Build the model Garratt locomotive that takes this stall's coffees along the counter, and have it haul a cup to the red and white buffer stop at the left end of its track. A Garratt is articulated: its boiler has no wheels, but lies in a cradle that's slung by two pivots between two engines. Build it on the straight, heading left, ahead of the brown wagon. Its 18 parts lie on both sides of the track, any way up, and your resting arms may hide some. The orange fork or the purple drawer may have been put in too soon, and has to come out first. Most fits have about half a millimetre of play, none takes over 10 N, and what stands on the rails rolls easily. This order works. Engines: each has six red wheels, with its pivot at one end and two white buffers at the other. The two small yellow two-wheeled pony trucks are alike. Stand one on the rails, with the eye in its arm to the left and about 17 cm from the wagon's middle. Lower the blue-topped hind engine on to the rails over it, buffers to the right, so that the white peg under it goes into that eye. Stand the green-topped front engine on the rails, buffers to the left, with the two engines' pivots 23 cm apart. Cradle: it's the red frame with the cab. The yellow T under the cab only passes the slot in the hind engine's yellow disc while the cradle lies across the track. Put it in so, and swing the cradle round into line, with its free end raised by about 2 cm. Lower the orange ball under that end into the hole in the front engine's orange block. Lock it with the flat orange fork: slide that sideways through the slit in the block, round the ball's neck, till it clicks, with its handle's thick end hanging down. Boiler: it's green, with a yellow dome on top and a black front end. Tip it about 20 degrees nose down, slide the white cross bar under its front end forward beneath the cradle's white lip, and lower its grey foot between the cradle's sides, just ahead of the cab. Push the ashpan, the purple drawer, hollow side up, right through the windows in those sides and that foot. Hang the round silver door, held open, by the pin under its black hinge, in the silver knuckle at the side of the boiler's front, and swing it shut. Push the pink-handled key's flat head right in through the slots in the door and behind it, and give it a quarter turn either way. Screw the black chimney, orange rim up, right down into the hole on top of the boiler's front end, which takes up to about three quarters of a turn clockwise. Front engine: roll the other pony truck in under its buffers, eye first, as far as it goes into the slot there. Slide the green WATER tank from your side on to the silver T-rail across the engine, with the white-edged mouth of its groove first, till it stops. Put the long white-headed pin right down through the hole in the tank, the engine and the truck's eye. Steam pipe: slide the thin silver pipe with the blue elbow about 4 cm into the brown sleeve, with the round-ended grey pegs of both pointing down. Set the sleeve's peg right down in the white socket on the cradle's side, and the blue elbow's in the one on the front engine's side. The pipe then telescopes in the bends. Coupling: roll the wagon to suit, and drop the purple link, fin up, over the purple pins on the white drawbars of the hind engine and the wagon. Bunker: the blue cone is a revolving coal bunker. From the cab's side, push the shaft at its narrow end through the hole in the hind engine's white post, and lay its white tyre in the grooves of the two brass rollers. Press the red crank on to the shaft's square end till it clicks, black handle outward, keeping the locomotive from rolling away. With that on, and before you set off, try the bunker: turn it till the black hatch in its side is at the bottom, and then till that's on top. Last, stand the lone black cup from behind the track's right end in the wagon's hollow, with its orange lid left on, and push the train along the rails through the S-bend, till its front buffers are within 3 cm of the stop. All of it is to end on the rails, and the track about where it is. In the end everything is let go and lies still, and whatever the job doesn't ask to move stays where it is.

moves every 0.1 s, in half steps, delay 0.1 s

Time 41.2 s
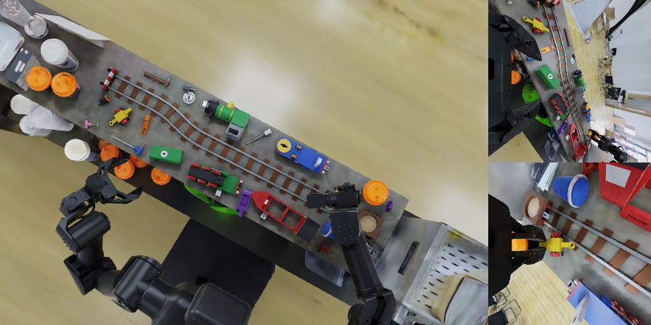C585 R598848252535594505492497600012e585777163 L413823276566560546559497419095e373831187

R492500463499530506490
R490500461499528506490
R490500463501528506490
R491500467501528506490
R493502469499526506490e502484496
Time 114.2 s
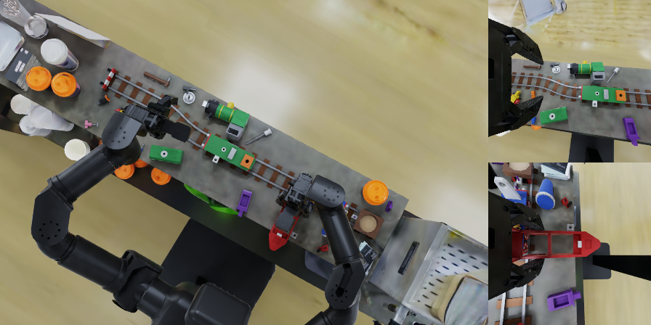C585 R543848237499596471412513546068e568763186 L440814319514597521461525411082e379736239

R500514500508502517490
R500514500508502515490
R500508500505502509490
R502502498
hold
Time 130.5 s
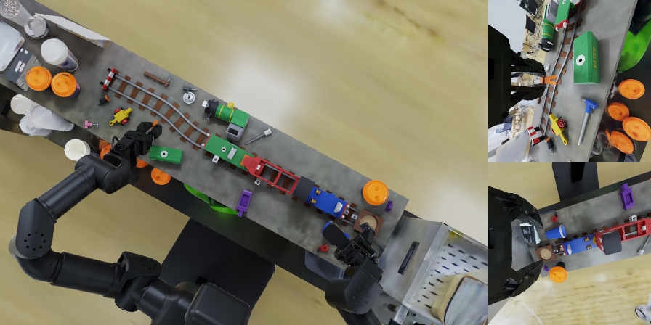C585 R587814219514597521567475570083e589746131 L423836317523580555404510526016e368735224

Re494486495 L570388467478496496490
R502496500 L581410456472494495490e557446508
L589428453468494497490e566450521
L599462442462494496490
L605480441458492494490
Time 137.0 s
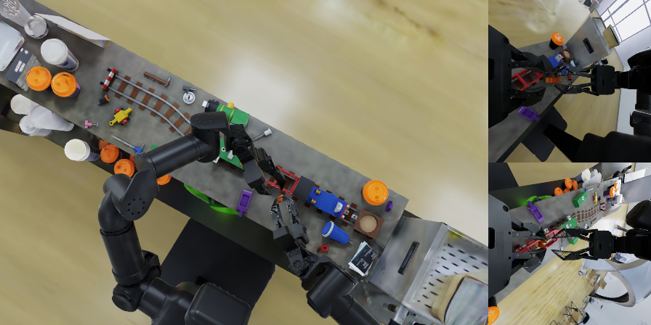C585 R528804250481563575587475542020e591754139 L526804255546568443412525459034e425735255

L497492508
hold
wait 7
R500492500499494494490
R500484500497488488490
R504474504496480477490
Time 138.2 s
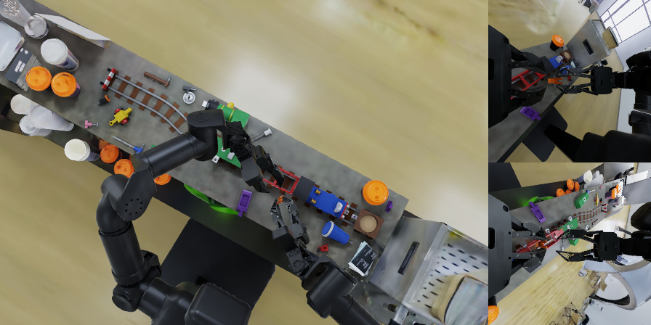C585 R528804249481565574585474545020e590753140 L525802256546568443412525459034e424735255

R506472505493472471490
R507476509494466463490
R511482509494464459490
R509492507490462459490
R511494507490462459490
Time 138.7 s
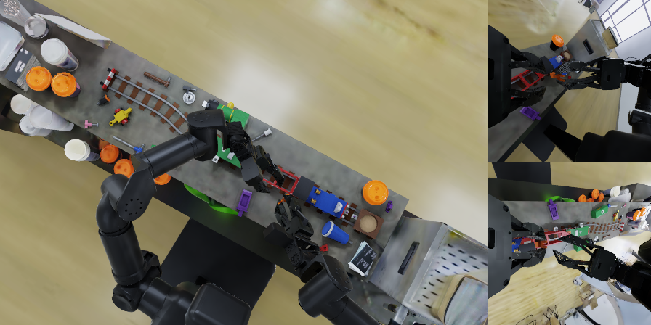C585 R530800250482575563558456569020e586745146 L525802256546568443412525459034e424735255

R512500505490462459490e483476524
R512502503488460459490e482476520
R510504503488460459490
R514504503489462457490
R516502504491464457490
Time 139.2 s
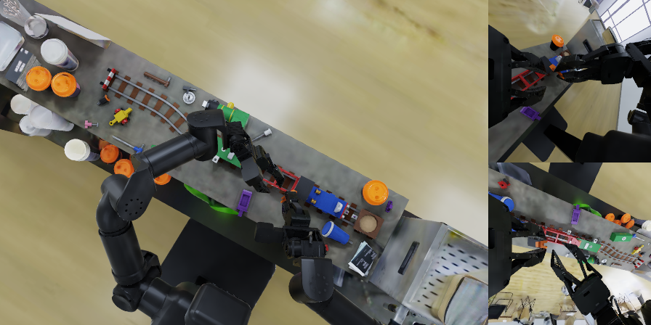C585 R533800252492586551512450586020e582738150 L525802256546568443412525459034e424735255

R517500506491462457490
R519500506488462459490
R519500508488464459490
R517500508490464459490
R517500508491462457490e486490519
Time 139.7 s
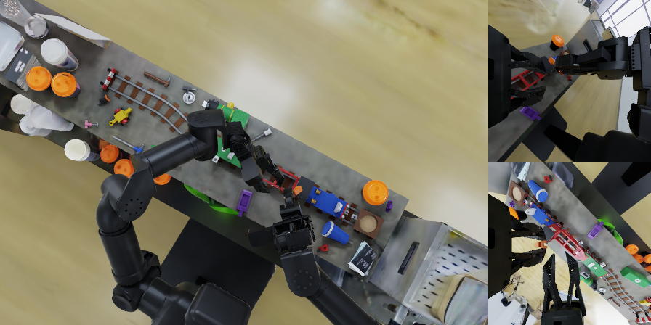C585 R536800253509590543464463586020e576730154 L525802256546568443412525459034e424735255

R517500506494460459490e493496513
R513504507496458463490
R515502506498458464490
R517498508502456464490
R515498508506454466490
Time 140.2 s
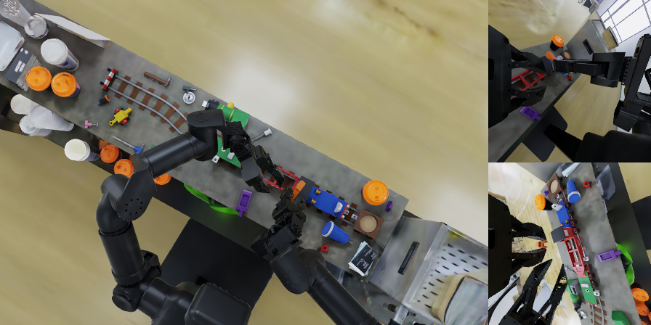C585 R540800255524584548421489561020e574728155 L525802256546568443412525459034e424735255

R515500506507454471490
R516500504509454475490e527520471 L500494500508506499500
R516500504512452477490e534528465 L500486500514512499500
R512502505512452479490 L502478500524522499500
R512502501512452479490 L504476500532530497500
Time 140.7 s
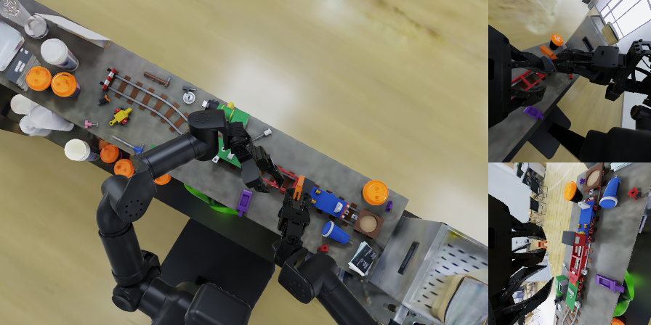C585 R543799258520574564403505524020e578730149 L524801256543572446410528466034e425734254

R514500503512450479490 L504480500541536496500
R516500502512452479490 L504486500545538495500
R516498504514452479490e531540459 L506490499545538495500
R514500501514452479490e531546459 L506492499545540495500
R514502501512452479490 L504492498545540497500e514482483
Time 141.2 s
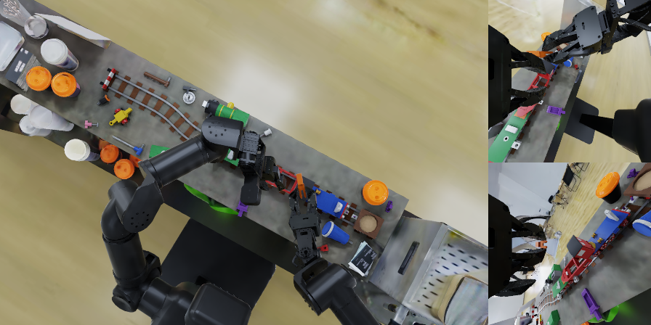C585 R545799259501563578406526480020e584737139 L524799257530588464407535508034e431728250

R512502501512450479490 L504492498545540497500e508482485
R512502503512452479490 L509492493543540495500
R514506501512452481490 L505496490543542495500
R512508501512452481490 L503496490545542497500
R518508502512454479490 L503494492545542497500
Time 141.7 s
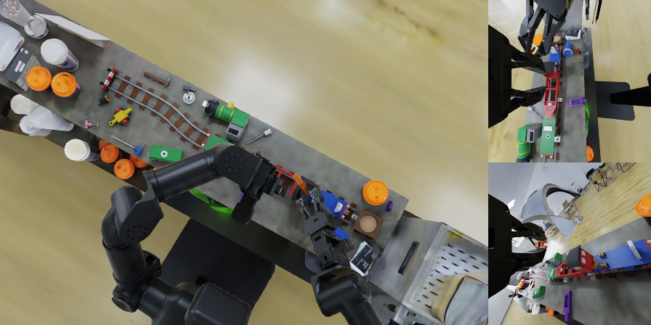C585 R547798261473555579435550443020e589747130 L524799258525597496420523556034e432722244

R518510502512452479490e513544491 L505494488543542497500e488482485
R518512502512452479490e512542505 L503496490543540497500e481488490
R518522502510454481490 L505496488543540497500
R514528503510454479490 L503494488543540497500
R499540514508462483490 L503496488543542497500
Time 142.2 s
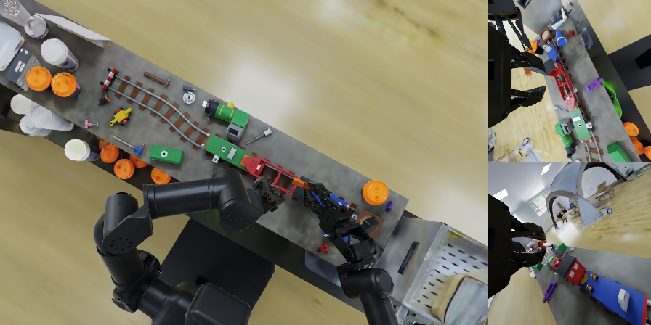C585 R549799261452554569473566430020e591754131 L524798258530593522443499582034e429718241

R482548520505470487490 L501496490543542497500
R468544519503478492490 L501498488542540498500
R468534521502486496490 L501498488542540498500
R478518514502494498490 L501500488545540497500e473508509
R491508505 L501500490543540497500e472514515
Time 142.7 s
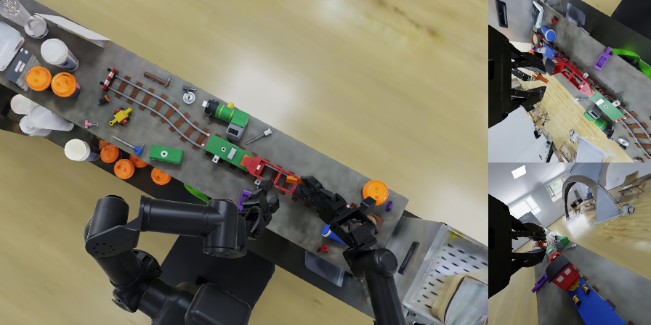C585 R544808265444555561494571430020e591757142 L525797258546576546477460589034e422717240

L503508490540540498500
L505510494542540498500
L516522504534534500500
L525534513524526501500
L528540519514514501500
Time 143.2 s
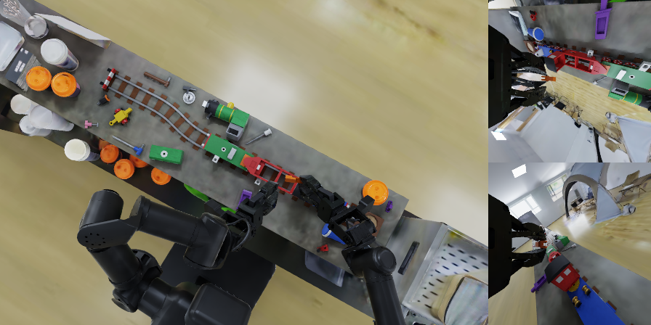C585 R544808266444555561494571430020e591757143 L528798259562558552500433574034e419720243

L526540519508508503500
L517522512
L506512505
L502504498
hold
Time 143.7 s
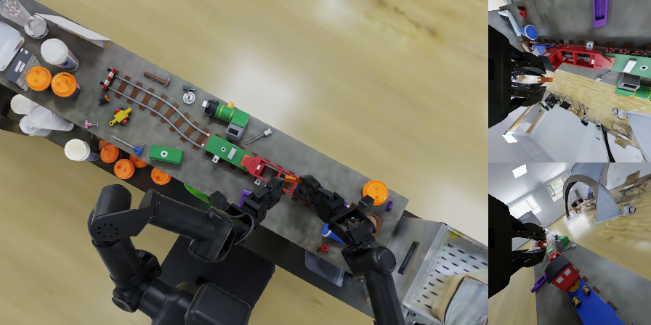C585 R543808266444555561494571430020e591757143 L532803262565556552505429570034e423724246

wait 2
L504508502
L507510507
L507512509
L507510507
L505510507
L506510505
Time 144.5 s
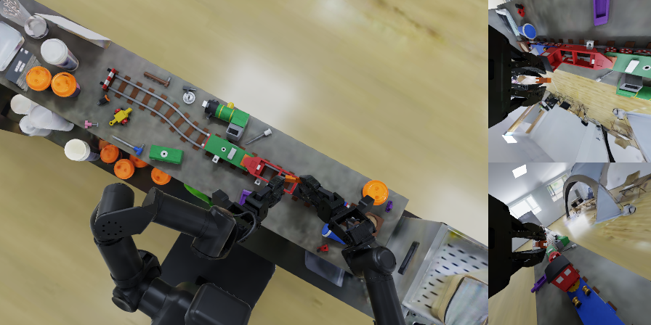C585 R543808266444555561494571430020e591757143 L534805263565556552505429570034e424725247

L504508504
L506506505
L506504505
L506506505
L504506504
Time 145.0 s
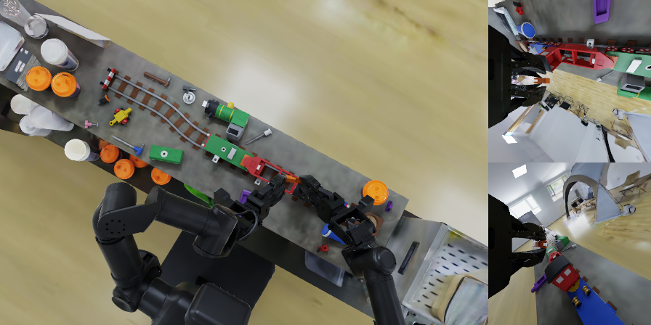C585 R543808266444555561494571430020e591757143 L535806264565556552505429570034e426725248

L504506504
L504504502
L504504502
L504504502
L504504502
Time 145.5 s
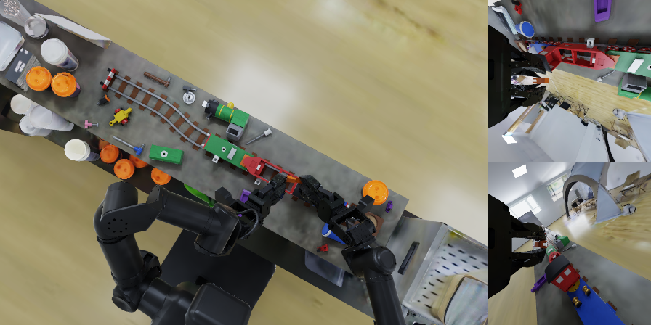C585 R543808266444555561494571430020e591757143 L536807265565556552505429570034e426726248

L506504503
L506504505
L504504504
L504504502
L504504502
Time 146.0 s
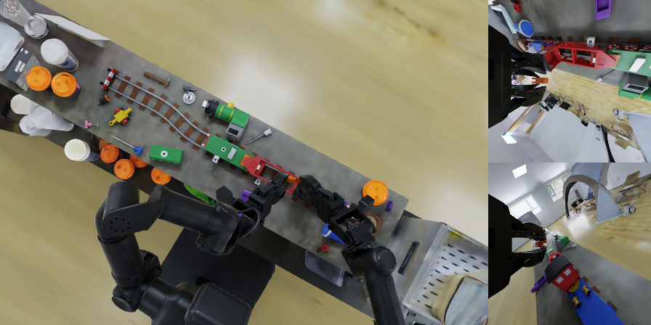C585 R543808266444555561494571430020e591757143 L537808266565556552505429570034e427726249

L504504502
L502502502500500502466
L500502500500500502466
L500500502502500500475
L500500500500502500485
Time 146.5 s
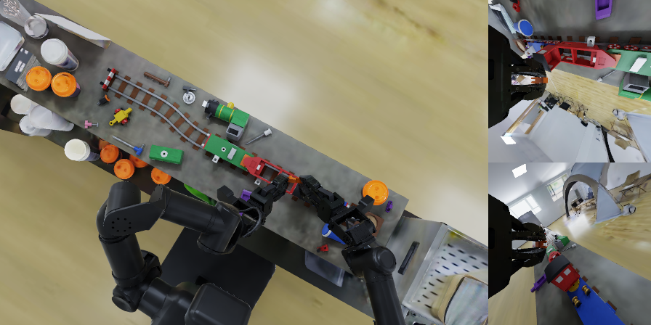C585 R543809266444556561494571430020e591757143 L537808266564556552505429570016e428727249

L500500498500502500485
L498502498500500500485
hold
hold
hold
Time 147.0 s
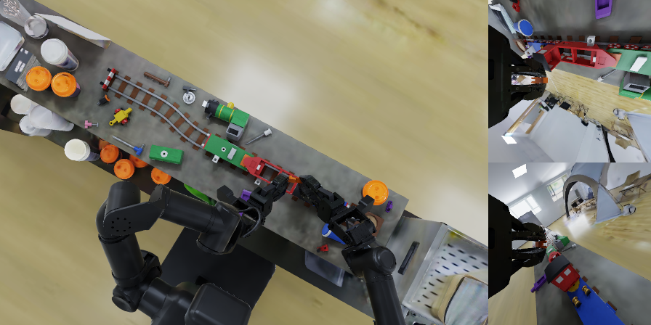C585 R543808266444555561494571430020e591757143 L537808266565556552505429570016e428727249

hold
R500498500500500500519
R500498500500500500519
R500500500500500500517
R500502500498500498508
hold
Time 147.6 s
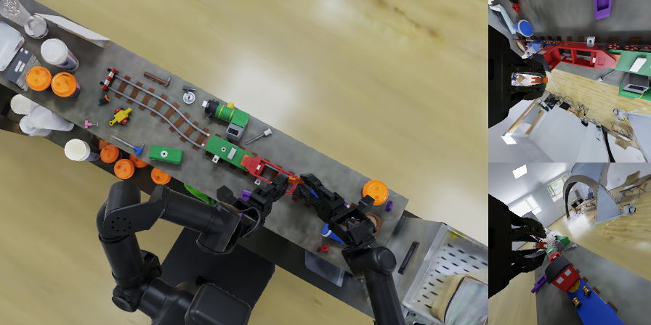C585 R544808266444555561494571430037e591757143 L537809266564556552505429570016e428727249

hold
R498504498
R498504498
R505496490
R514488481
R531472469
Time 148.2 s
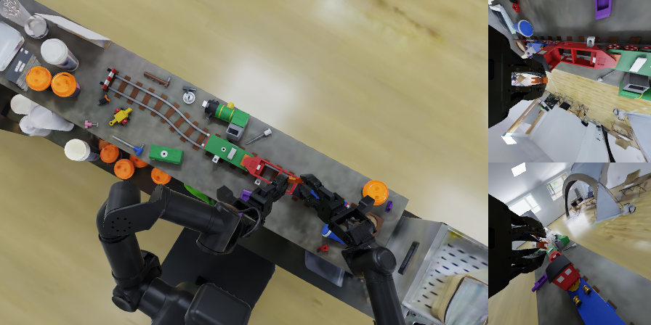C585 R544808265444556561495571430037e591756142 L537809266565556552505429570016e428727249

R540464462
R538466468
R529474477
R513486487
R507494495
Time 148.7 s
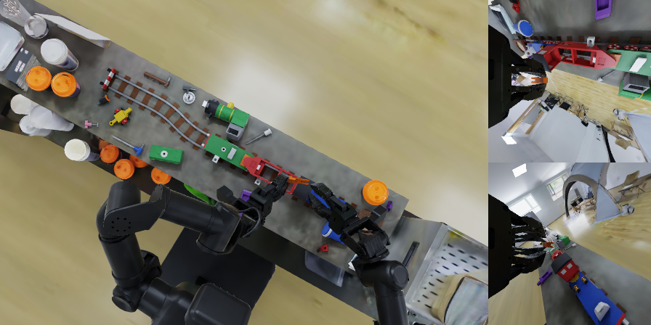C585 R551801258444556561495571430037e591756134 L537809266565556552505429570016e428727249

hold
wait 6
L488500501496494500490
L476500499490486497490
L458496498485476494490
L446496494479470492490
